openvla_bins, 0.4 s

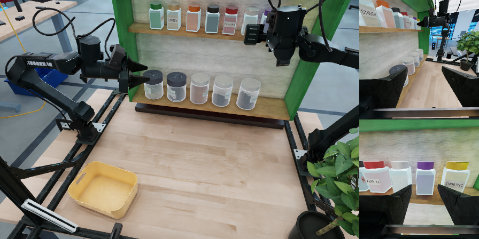R 311 -312 748, 10 -63 77, 99 7 -7, 55. L -120 -161 755, 96 1 28, 21 65 -73, 74. Camera 717, 1 -75 -66

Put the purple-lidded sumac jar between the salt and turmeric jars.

109 173 92 126 88 88 253 128 128 128 128 128 128 236
